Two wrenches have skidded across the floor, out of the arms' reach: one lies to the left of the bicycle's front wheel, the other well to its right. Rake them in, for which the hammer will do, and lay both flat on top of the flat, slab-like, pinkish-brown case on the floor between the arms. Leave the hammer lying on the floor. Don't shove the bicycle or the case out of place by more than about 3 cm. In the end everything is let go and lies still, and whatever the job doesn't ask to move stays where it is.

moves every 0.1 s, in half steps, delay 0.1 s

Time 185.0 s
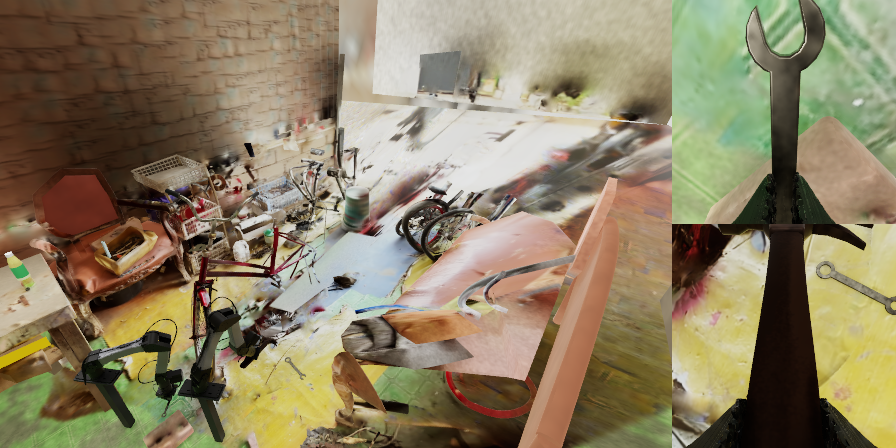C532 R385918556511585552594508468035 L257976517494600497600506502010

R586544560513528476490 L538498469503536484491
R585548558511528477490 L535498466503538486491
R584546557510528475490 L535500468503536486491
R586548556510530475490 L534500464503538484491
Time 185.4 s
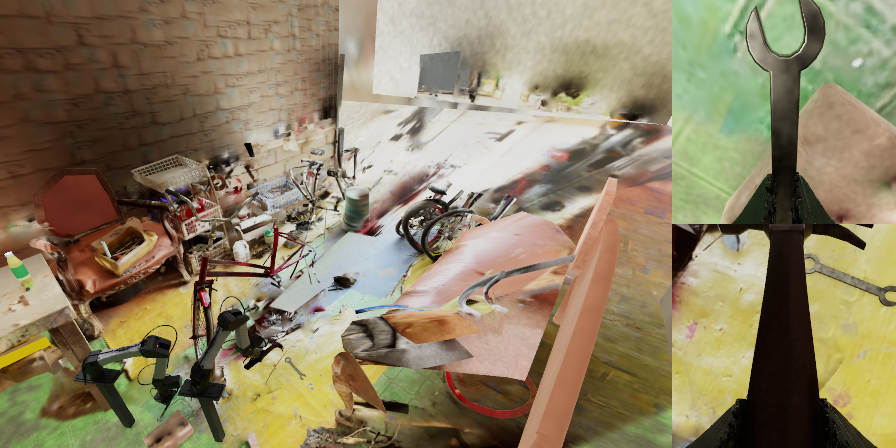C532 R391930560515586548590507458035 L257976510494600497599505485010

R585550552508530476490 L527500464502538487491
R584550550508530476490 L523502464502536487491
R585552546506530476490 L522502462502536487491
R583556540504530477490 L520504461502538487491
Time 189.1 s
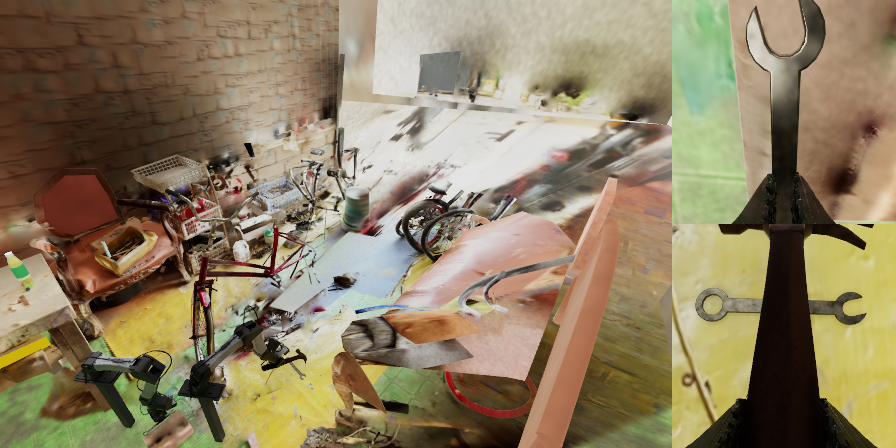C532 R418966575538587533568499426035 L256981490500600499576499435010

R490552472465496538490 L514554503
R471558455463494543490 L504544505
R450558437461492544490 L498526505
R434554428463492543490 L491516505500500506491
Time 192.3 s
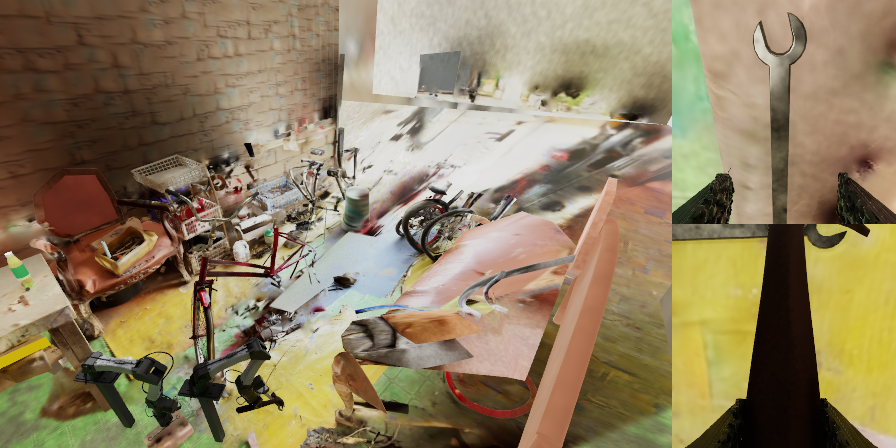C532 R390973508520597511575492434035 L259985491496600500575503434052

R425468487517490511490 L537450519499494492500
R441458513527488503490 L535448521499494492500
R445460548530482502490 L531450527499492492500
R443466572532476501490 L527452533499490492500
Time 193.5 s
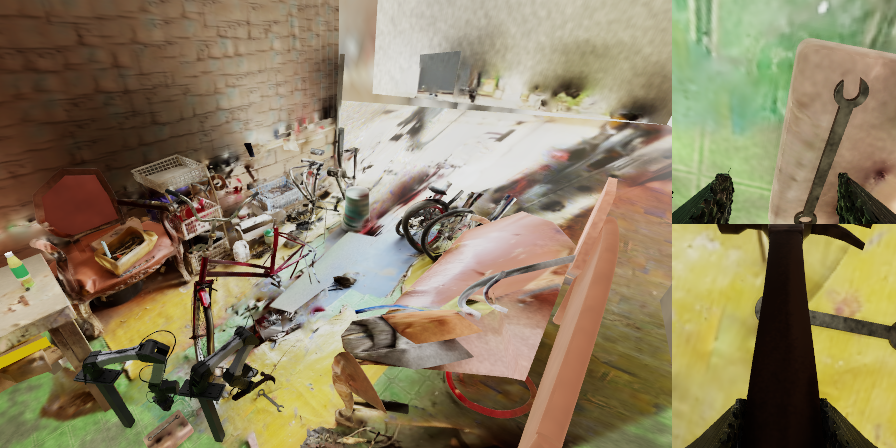C532 R376965532523591535590495456035 L257974506495600498585503447052

R448496562493482515490 L527470539502492489500
R447502560490482514490 L522470543503490490500
R446508556488480513490 L522468549502490489500
R453508534486484514490 L526470542502492489500
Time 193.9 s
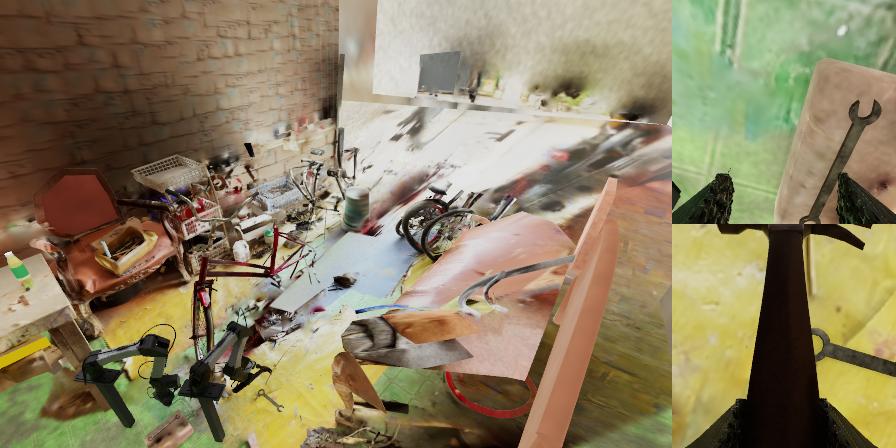C532 R370966546518590539594497466035 L256972511495600498588504453052

R454526508480486514490 L523468547504492488500
R455544487474490516490 L520468550504490488500
R457566463468492518490 L515466554505488490500
R456584437464494517490 L516468556505488490500
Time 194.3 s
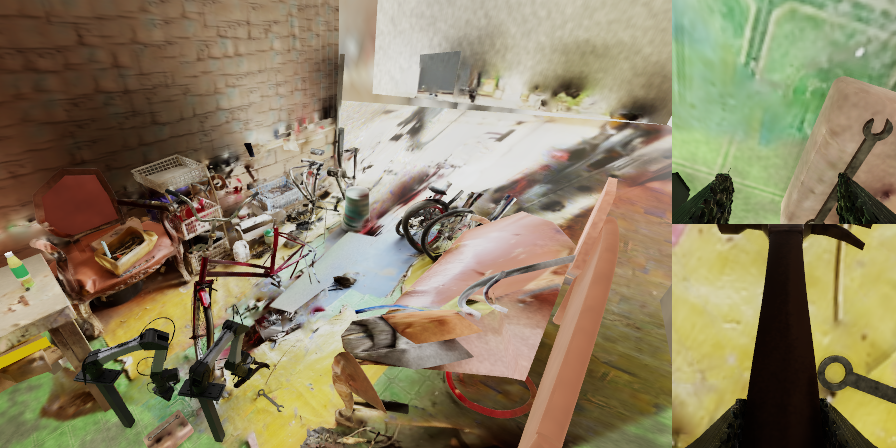C532 R368969555515591538596496472035 L253970517495600497591504459052

R453586411460496519490 L522470547505492490500
R447594385454498521490 L516470545505494490500
R445598379451498522490 L510470545505492490500
R448592387454496521490 L510472539505494492500
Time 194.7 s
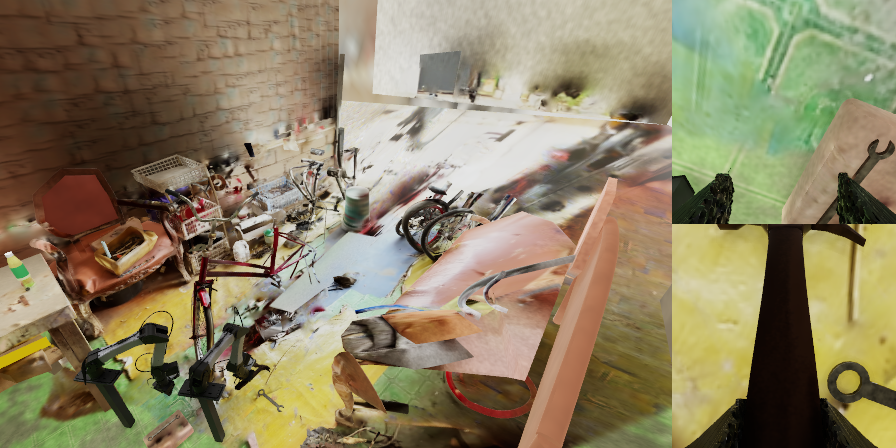C532 R368978556514592536596497472035 L251968524496600497594503466052

R445580378451496522490 L520476531505496492500
R439562361447496524490 L529478521507500489500
R437554357446494522490 L532480518507502489500
R438552359446494522490 L532480518507502489500
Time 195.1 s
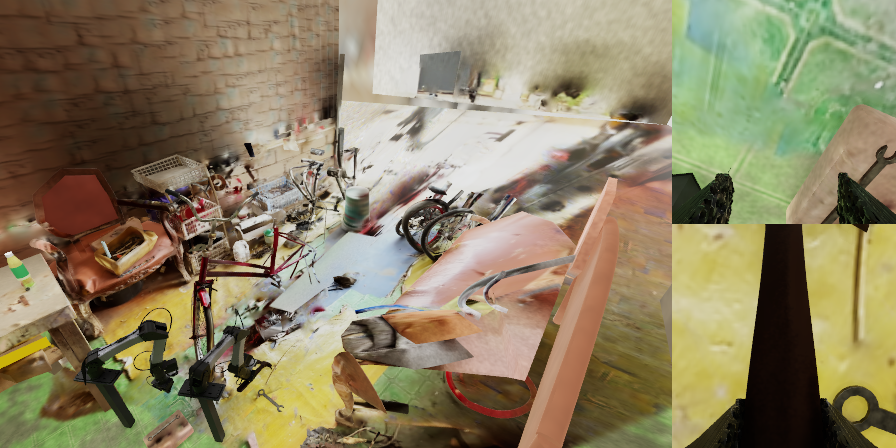C532 R369982559515591538596497471035 L249967526496600496595503468052

R438552359446494522490 L533480520507502489500
R438552359446494522490 L535480519507500489500
R440552360448494521490 L532484518505500492500
R443548367448494521490 L522490513504500492500
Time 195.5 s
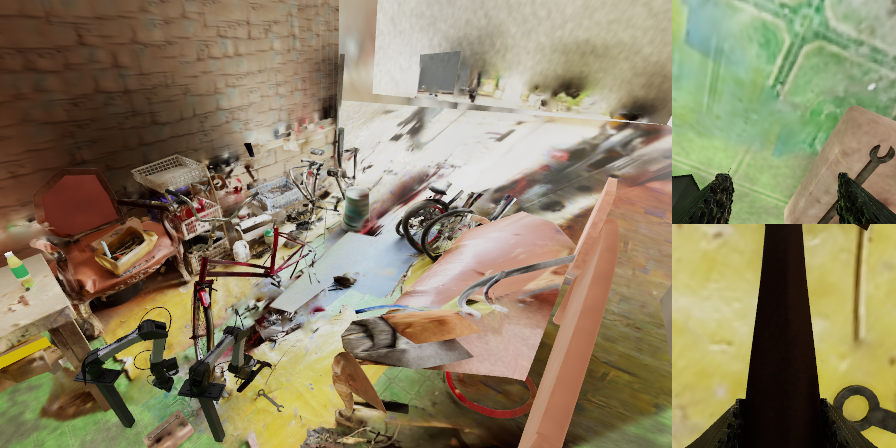C532 R368983558514591538596497471035 L251966527497600498595502468052

R445544373450494520490 L511498507
R446560375448496521490 L498496513501496497500
R449572376446496522490 L488494519502494499500
R454580379446498522490 L484492525500492500500
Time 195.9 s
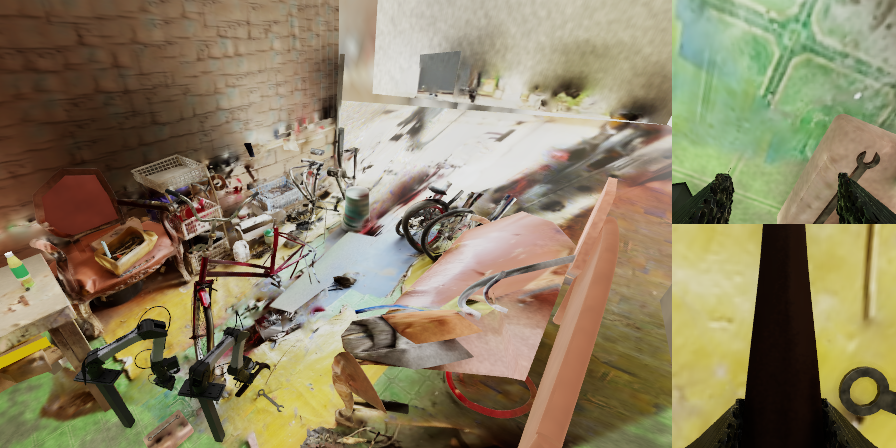C532 R366986554513593534596497472035 L252965529500600499595500468052

R459560394450498520490 L490494519
R465548409453498517490 L494494517502496499500
R470542417457500516490 L492494514500496500500
R471544421459500515490 L490494514
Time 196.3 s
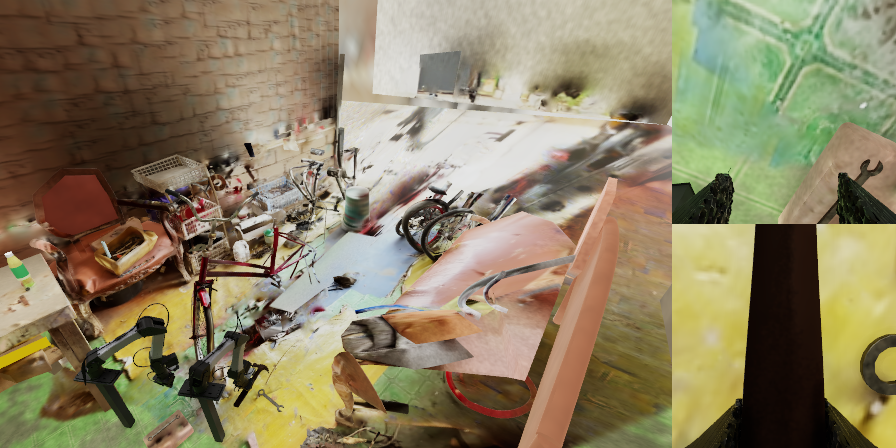C532 R364994548510596527596498473035 L251964532500600499596500472052

R472540423461500516490 L491494516
R473530425462500514490 L493496509500498500500
R473526427462500514490 L492496507
R474526429462500514490 L490494508501496502500
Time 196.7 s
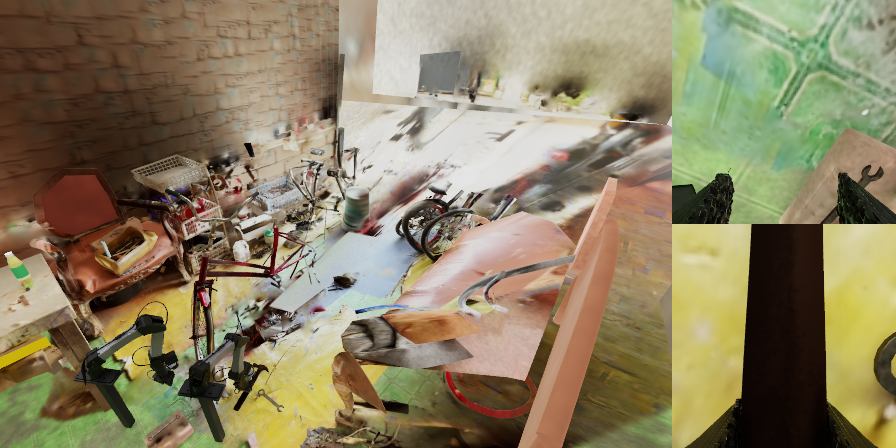C532 R364998547509597524596498474035 L249963534500600499597499474052

R474528429462500514490 L490494512
R475528430464500513490 L489492517500494500500
R475522430464500513490 L491496512
R475518432466500512490 L494498506
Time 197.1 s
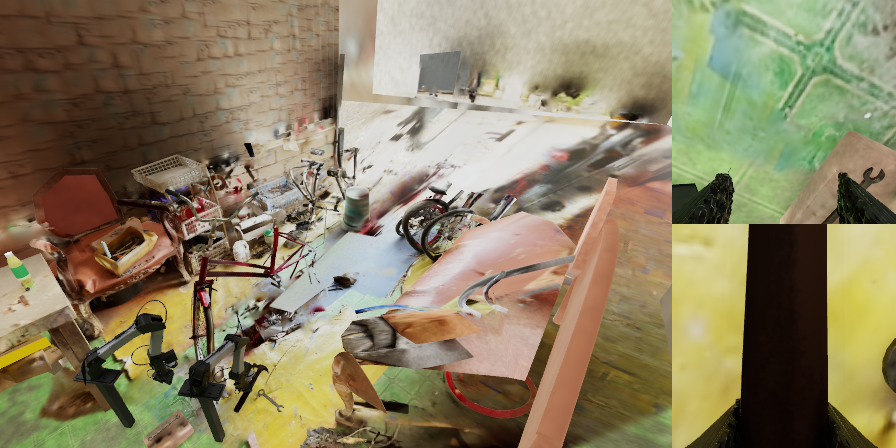C532 R363999547508597523596498474035 L248962536501600499597499477052

R476514434466500512490
R476514434468500512490
R477512438468500512490
R477512438470500511490
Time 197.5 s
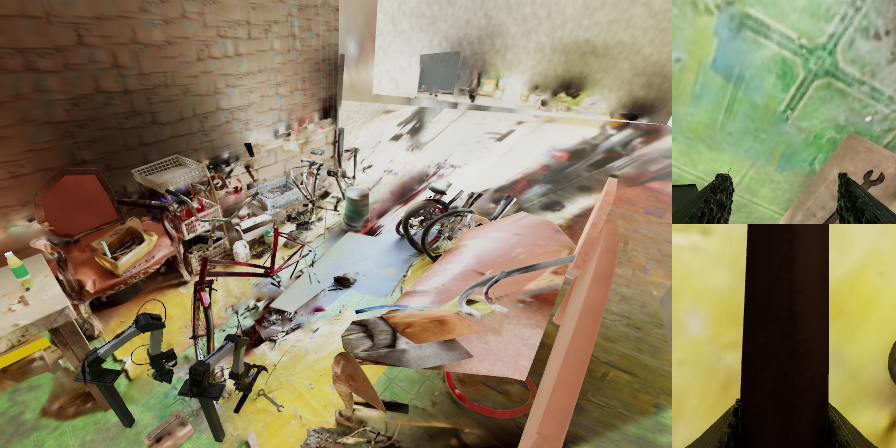C532 R363999546507597521596498474035 L248962536501600499597499478052

R478510440470500511490
R478510440472500510490
R479508442472500510490
R480508446476502509490
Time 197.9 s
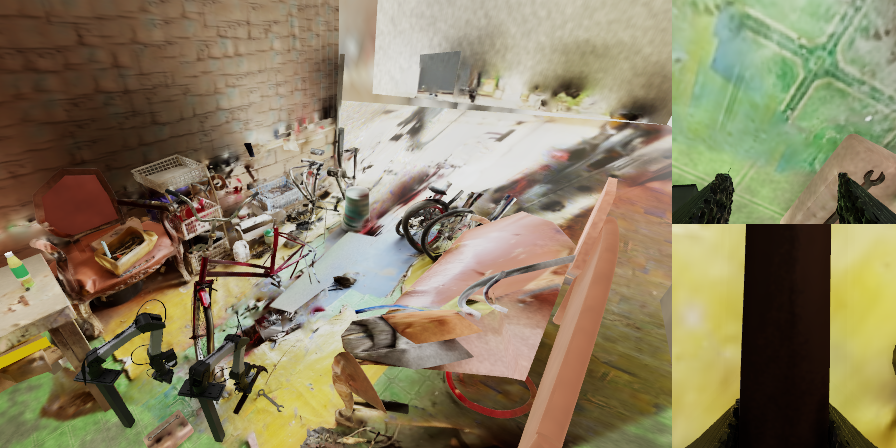C532 R363999545506598518597499474035 L248962536501600499597499477052

R482506451477502508490
R487504458481502507490
R490504465486502507490
R493502475489502506490
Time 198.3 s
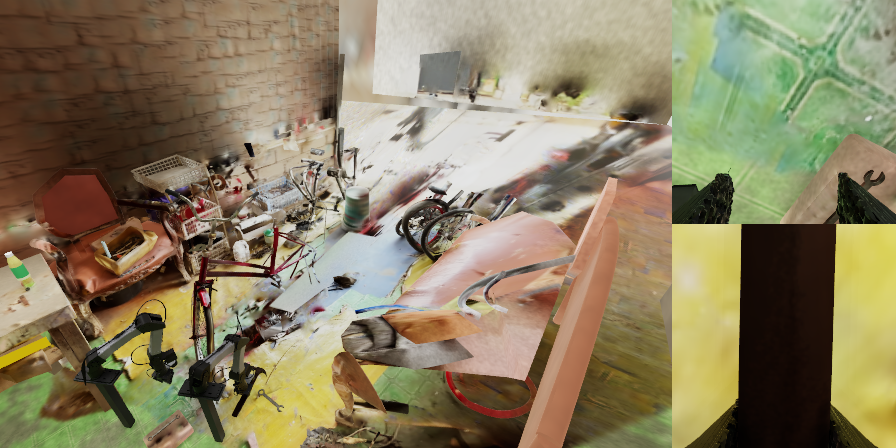C532 R361999541504599512597499475035 L248962536501600499597499477052

R497500486495502504490
R500500494
hold
R502498506
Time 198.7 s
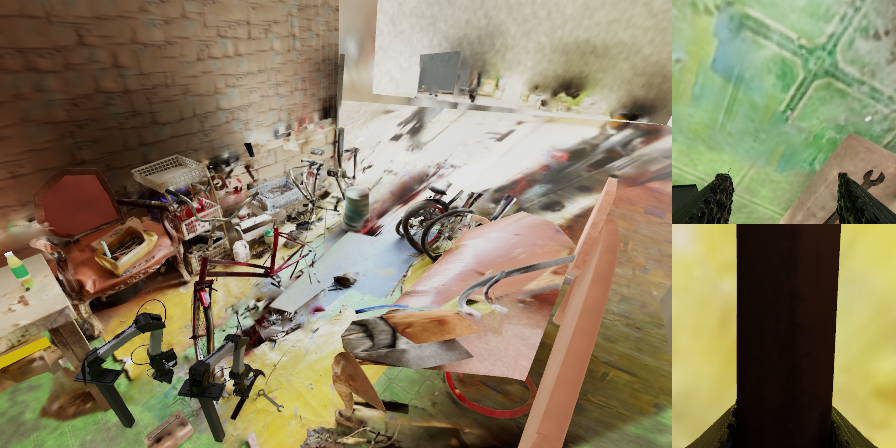C532 R360999538502600507597499475035 L248962536501600499597499477052

R503498509
R503498509
R503498509
R503498509
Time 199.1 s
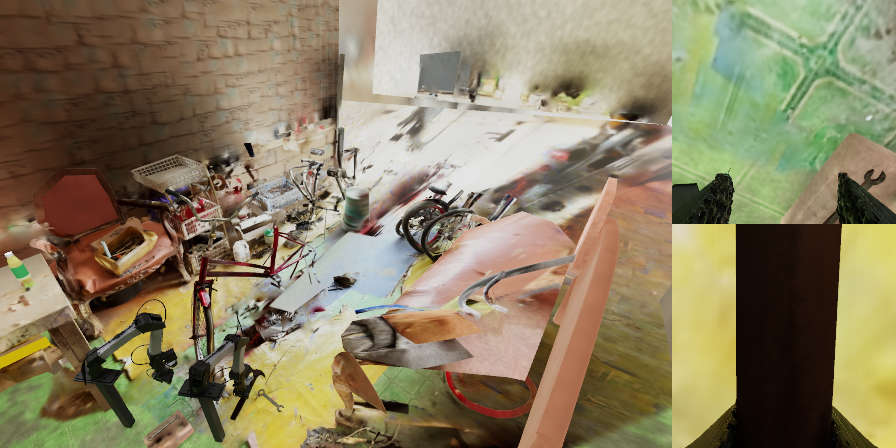C532 R360999537502600506597500475035 L248962536500600499597500477052

R505498513
R506498517506502498490
R506498517506502498490
R506498517506502498490
R506498517506500498524
R506498517506500498524
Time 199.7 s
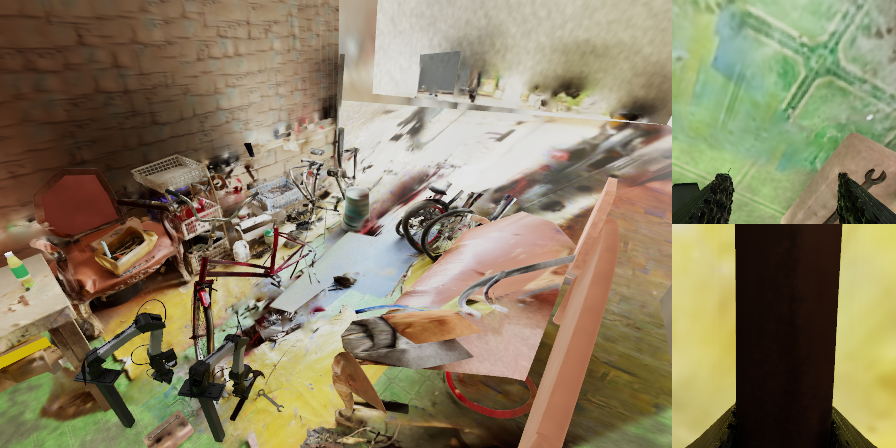C532 R359999536502600505597500475036 L247962536500600499597500477052

R506498517506500498521
R506498517506500498500
R506498517
R506498517
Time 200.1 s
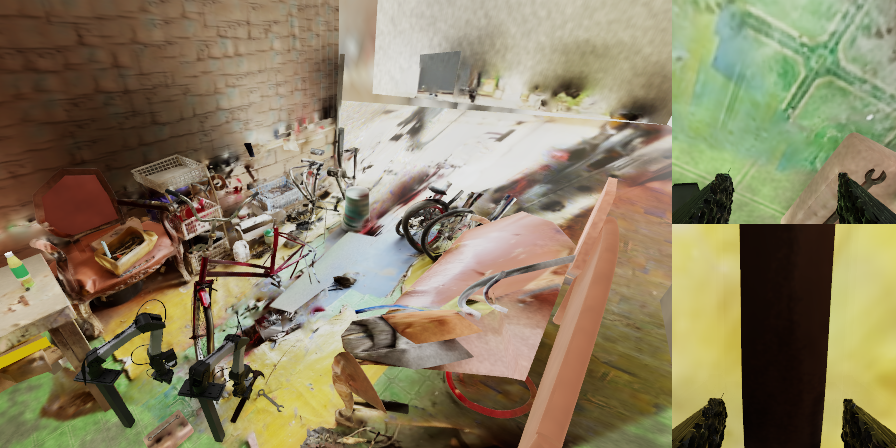C532 R359999536502600505597500475057 L247962536500600499597500477052

R510492526
R514484538
R516470543
R518456549
R520440548
R521430546504496499500
R528436535504486499500
R533444526502476499500
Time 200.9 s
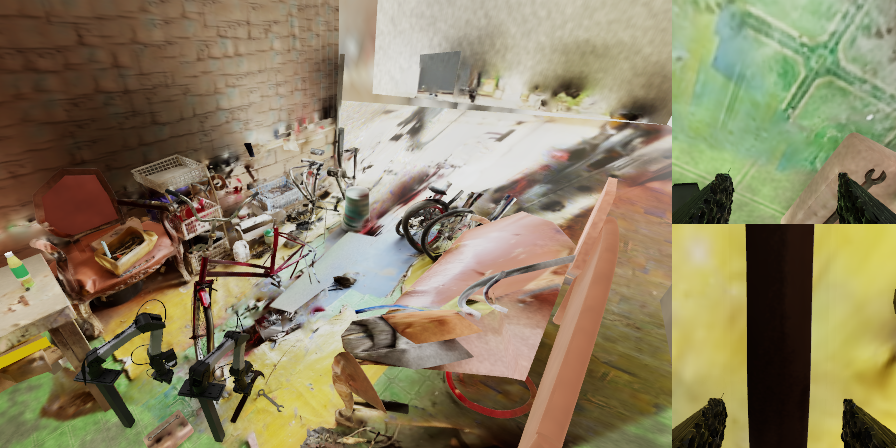C532 R361996539502600506597500475057 L247962536500600499597500477052

R542458521500464500500
R547468517498452501500
R551474518498444501500
R552476515498440501500
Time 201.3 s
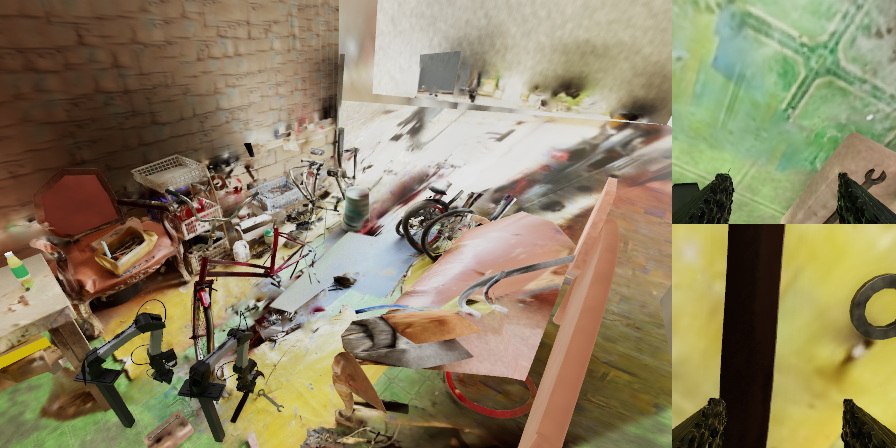C532 R367991538501600505599500488057 L247962536500600499597500477052

R554476521497438499494
R558474526499438498494
R560474525499436498500
R563474522499436498500
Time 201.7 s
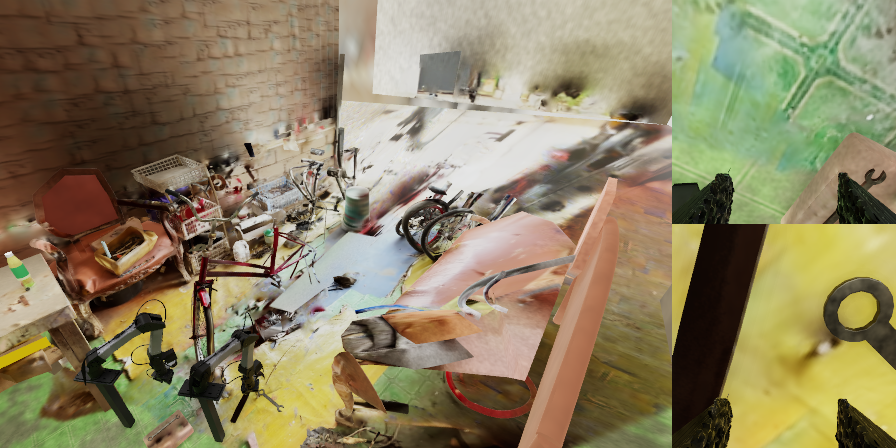C532 R374991537499600502599501516052 L247962536500600499597500477052

R561480516499436498500
R562484512499436498500
R560488508497438499500
R561492503497438499500
